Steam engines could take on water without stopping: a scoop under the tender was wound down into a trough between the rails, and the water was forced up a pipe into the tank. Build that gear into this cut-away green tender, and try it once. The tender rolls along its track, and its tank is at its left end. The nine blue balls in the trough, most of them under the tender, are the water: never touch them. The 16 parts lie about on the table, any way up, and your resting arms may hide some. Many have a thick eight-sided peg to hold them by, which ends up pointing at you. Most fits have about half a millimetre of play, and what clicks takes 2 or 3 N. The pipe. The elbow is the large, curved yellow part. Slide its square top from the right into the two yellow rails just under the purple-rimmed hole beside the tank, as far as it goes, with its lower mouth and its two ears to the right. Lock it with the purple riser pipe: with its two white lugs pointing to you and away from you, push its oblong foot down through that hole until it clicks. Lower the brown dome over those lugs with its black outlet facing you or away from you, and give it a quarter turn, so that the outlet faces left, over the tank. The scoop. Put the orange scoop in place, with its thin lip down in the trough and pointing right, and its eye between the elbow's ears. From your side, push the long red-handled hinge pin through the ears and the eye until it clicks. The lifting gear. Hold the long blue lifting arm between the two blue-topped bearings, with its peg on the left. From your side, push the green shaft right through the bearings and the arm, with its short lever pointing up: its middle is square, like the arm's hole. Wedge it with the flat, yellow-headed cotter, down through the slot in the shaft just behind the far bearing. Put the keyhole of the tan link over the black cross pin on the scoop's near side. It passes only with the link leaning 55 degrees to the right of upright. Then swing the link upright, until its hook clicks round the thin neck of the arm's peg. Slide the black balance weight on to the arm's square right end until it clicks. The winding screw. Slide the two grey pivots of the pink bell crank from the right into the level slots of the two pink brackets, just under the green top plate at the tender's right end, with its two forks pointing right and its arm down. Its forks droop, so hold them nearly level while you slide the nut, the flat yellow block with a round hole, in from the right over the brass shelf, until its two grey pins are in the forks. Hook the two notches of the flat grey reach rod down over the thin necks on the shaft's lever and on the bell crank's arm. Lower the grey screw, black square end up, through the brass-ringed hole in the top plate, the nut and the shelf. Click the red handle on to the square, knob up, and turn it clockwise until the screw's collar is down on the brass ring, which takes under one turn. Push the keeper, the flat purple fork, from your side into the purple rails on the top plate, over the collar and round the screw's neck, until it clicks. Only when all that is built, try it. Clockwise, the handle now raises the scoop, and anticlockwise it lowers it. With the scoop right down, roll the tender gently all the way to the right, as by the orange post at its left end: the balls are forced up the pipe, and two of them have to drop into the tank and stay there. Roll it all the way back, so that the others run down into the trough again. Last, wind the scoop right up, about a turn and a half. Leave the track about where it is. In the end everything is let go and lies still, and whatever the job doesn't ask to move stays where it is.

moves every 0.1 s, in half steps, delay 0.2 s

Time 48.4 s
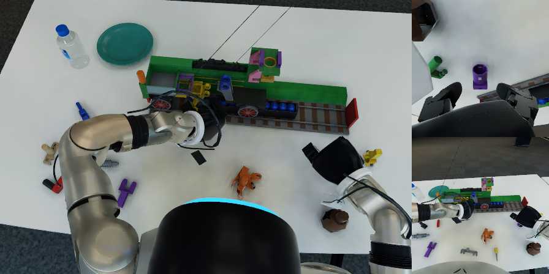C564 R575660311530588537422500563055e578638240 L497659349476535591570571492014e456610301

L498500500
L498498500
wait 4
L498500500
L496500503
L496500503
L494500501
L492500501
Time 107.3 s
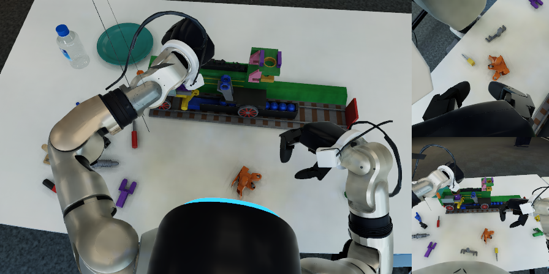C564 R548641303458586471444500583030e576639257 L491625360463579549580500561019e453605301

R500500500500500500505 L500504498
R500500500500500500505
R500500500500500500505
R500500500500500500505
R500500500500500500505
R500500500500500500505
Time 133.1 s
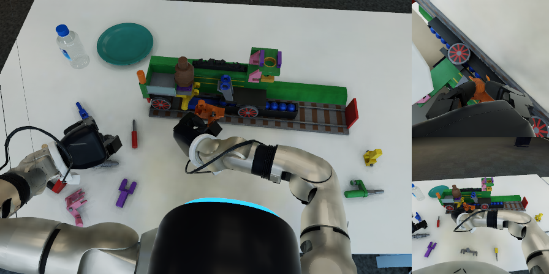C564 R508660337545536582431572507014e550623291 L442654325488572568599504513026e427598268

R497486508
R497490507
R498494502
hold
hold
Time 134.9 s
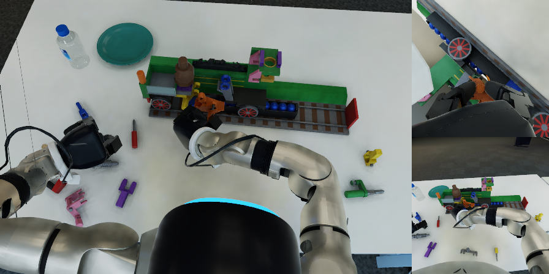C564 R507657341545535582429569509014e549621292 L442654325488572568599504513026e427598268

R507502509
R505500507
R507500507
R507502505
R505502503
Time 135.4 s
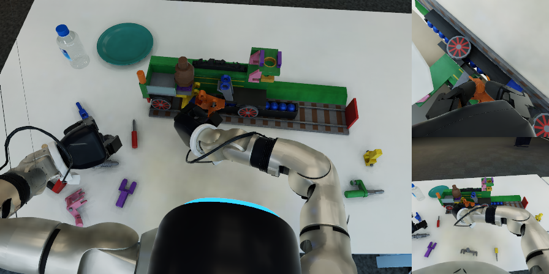C564 R508657343545535582429569509014e549620292 L442654325488572568599504513026e427598268

R506502501
R506502501
R504502501
hold
hold
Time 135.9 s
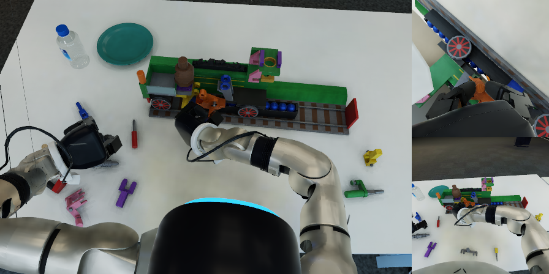C564 R508657343545536582428569509014e549620292 L442654325488572568599504513026e427598268

hold
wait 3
R500502502498500500490
R501502504
R501502506
R501502506
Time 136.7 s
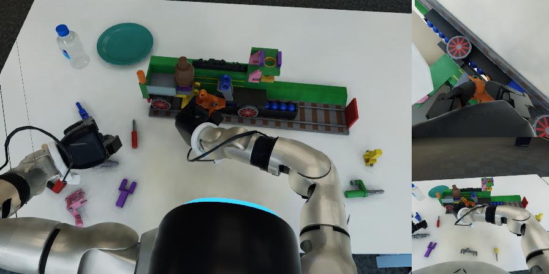C564 R508658343545536582429570508014e548620292 L441654325488572568599504513026e427598268

R501502506
R501500506
R501500508
R501500508
R499502508
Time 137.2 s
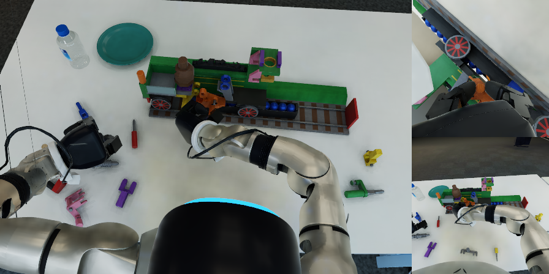C564 R508658344544537582428569507014e548620293 L441654325488572568599504513026e427598268

R499502508
R502502512
R502502514
R500502514
R502502514
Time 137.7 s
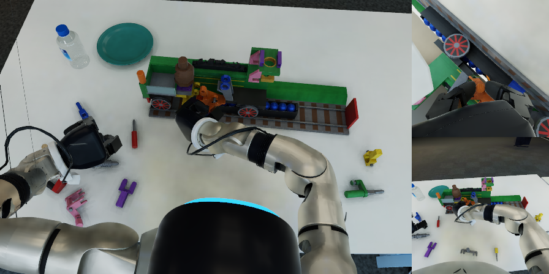C564 R508658347545537581428569508014e546619293 L441654325488572568599504513026e427598268

R502502514
R501502508
R501498506
R501496504e498490502
R500496502
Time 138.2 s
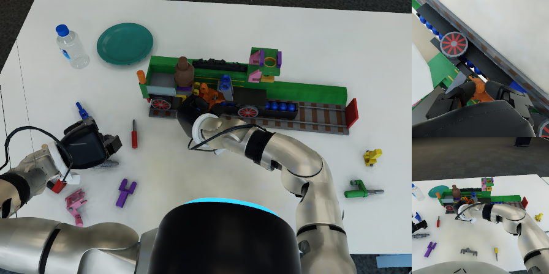C564 R509659349545538581428569507014e545619293 L441654325488572568599504513026e427598268

hold
hold
hold
hold
hold
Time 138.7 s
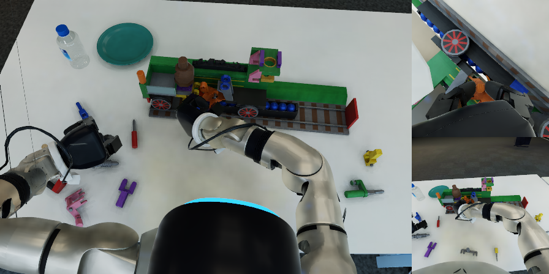C564 R509658349544537582429570508014e545618293 L441654325488572568599504513026e427598268

hold
hold
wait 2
R496504501499500494490
R494506501499500490490
R494508503499500492490
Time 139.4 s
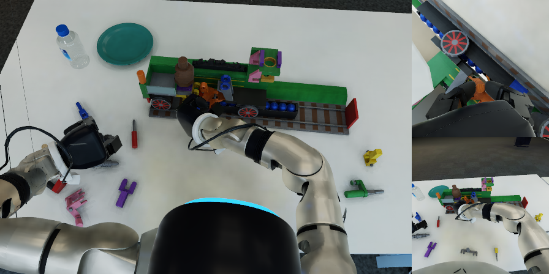C564 R508658349544537582429570507014e544618293 L441654325488572568599504513026e427598268

R492508503
R492506503
R494508503
R492508501
R492510501
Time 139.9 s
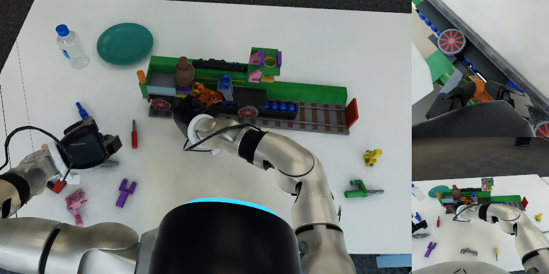C564 R507660349546536581431572507014e541619293 L441654325488572568599504513026e427598268

R492510501
R492510503
R496506503
R500504502
hold
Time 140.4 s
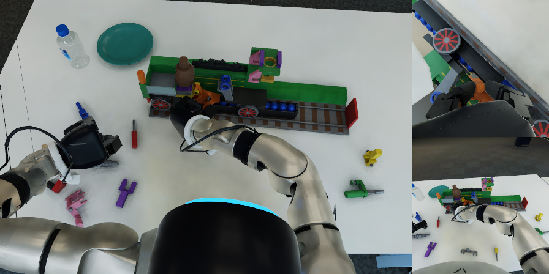C564 R505661349545536581430572507014e539619293 L441654325488572568599504513026e427598268

hold
hold
hold
hold
hold
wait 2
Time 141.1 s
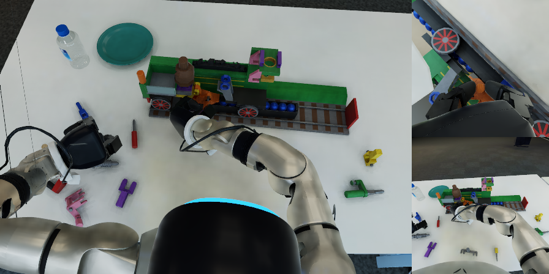C564 R505661349545536582431572507014e539620293 L441654325488572568599504513026e427598268

hold
R500500500500502500517
R500502498500502500517
R500500498500500500514
R498500498498500500510
R500498500500500500508
R498500500500500500507
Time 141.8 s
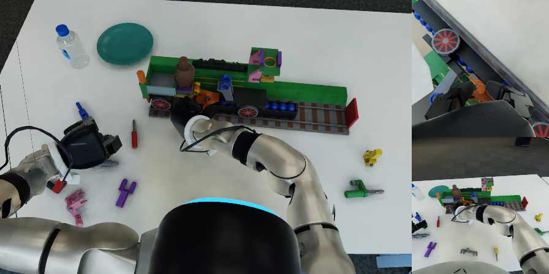C564 R505662349546536581431572507019e539620293 L441654325488572568599504513026e427599268

R498498500500500500506
R500498500500500500505
R492492485500500500505 L520514499
R484486470500500500505 L540528498
R498484456501508504505 L560540495502502500508
R519484451501514508505 L566544494502502502508
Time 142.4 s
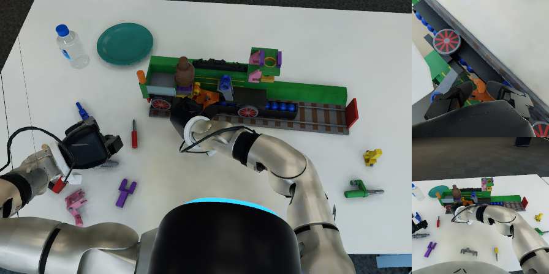C564 R504661347547535581432573508021e541620293 L444656325487572568599504514026e427600269

R524488458501514510505 L556534496502502502507
R530492459502518516508 L546526497500502502506
R547494463505524518508 L542526498500502502506
R548494469505524518508 L538522496500502500506
R544492467507522517510 L522512497502502500505
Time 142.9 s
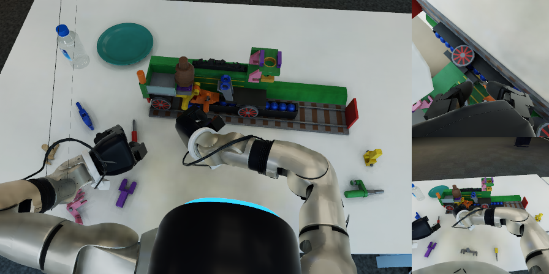C564 R513659339556536574430569520022e550621291 L456664324487572568599505514029e428607272

R551490464507526519509 L510502497500502500505
R548490469506522515508 L508500497500502500505
R546488469509522517509 L506500497500502500505
R552488468509524519509 L506498497500502500505
R548490471509524517508 L508498497500502500505
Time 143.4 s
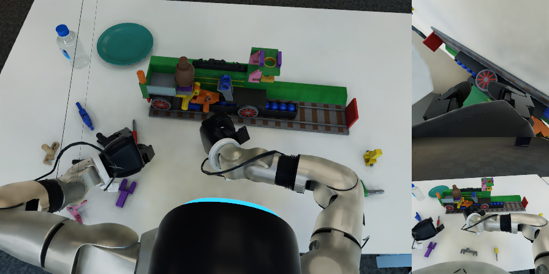C564 R526659332566540564429561535027e562625286 L458666324486572568599505514029e428609273

R546488471509522517510 L506500497500502500505
R554488468509524517509 L502498500500502500505
R551488472508524515508
R546488471509522517507
R554490468509524519506
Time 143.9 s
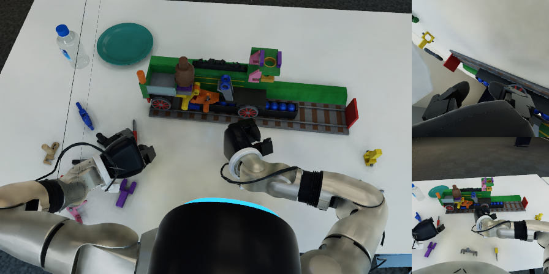C564 R540658325574545550433552553032e571626278 L458666324487572569599505513029e428609273

R551490472509524517505
R549488473511522517505
R556488470511526517505
R551490472508522515505
R549488473509522517505
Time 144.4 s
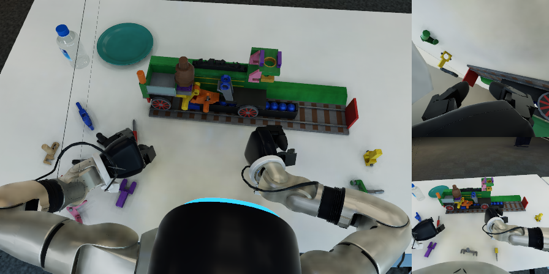C564 R554657318578551536440543568033e579625270 L459666324488572569599505513029e428609273

R556490470509526519505
R550492470509522517505
R549492473509522517505
R556492470509524517505
R551494472507522517505
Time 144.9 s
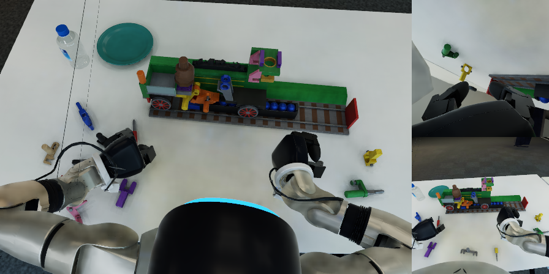C564 R566655312578557524451534580033e584622259 L459666324488572569599505513029e428609273

R550494470507524517505
R556494468507526519505
R552494470506524515505
R553494472509524517505
R558496469509526517505
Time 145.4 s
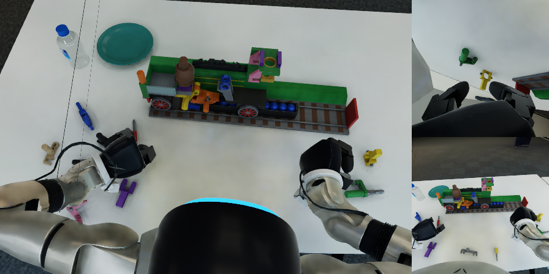C564 R580654305575565510465526590033e587615251 L459666324488572569599505513029e428609273

R556496470506524515505
R551496474506522513505
R547498475504520514505
R545498475504520512505
R537498478503516508505
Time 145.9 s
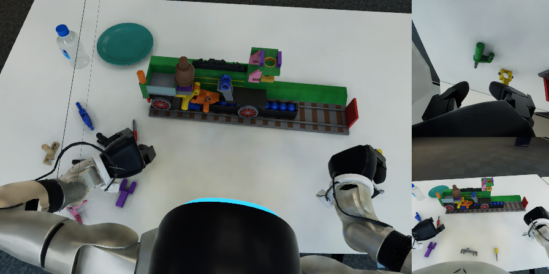C564 R591653300569573501479519596033e588609245 L459666324488572569599505513029e428609273

R526500486503512506505
R522500487501510504505
R522500487500508502505
R522498487500508502505
R520500487500508502505
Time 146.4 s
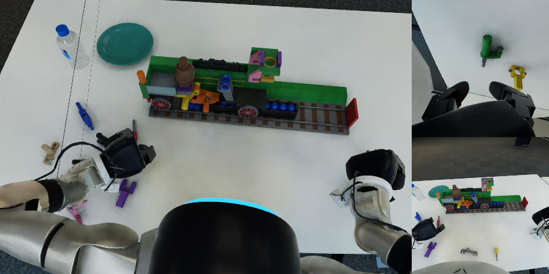C564 R597652297564577497487516598033e588605243 L459666324488572569599505513030e428609273

R520500487500508502505
R520500487500508502505
R520500487500508500505
R515500490500504500505
R509500493500502498505
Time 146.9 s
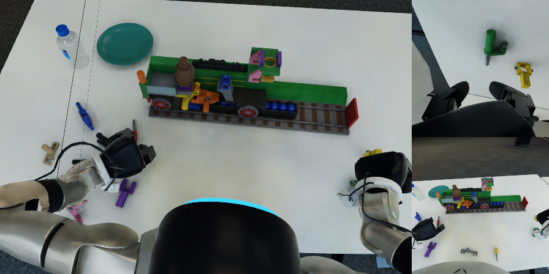C564 R600652295562579494491514599033e587603242 L459666324488572569599505513030e428609273

R507500493498502498505
R505500495498502498505
R505500495498502498505
R505500495498500498505
R503502495498500498505
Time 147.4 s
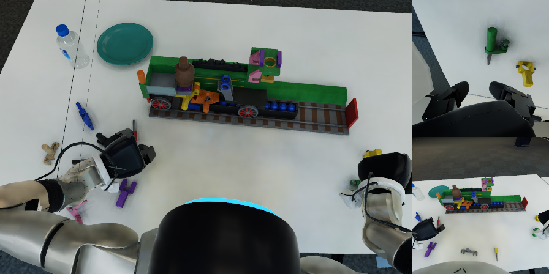C564 R601652295561579494492514599033e587602242 L459666324488572569599505513030e428609273

R502502498500500498505
R502500500500500498505
R500498500500500498505
R500500500500500500505
R500500500500500500505
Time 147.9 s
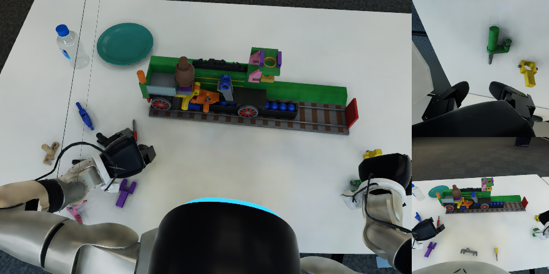C564 R601652295562578493493515599033e587602242 L459666324488572569599505513030e428609273

R500500500500500500505
R500500500500500500505 L499510510
R500500500500500500505 L499518518502498500500
R500500500500500500505 L495522523
R500500500500500500505 L495518519
R500500500500500500505 L496510513
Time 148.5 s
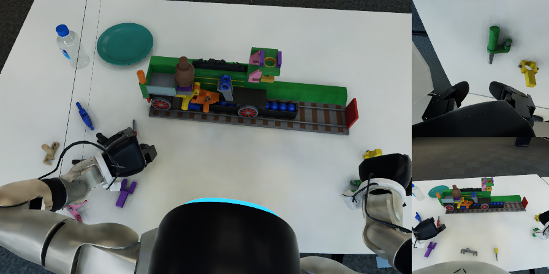C564 R601652294562578493493515599033e587602242 L459668326488571569599505512030e429611274

R500500500500500500505 L497508510
R500500500500500500505 L500508512
R500500500500500500505 L500510514
R500500500500500500505 L498512514
R500500500500500500505 L498510512
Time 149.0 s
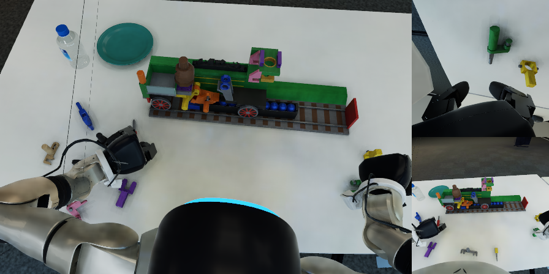C564 R601652294562578493493515599033e587602242 L458671328487571569599505513030e430614276

R500500500500500500505 L497506510500498498468
R500500500500500500505 L499502506500498498468
R500500500500500500505 L500502502500498498480
R500500500500500500505 L502502502500500498491
R500500500500500500505 L502500502500500498491
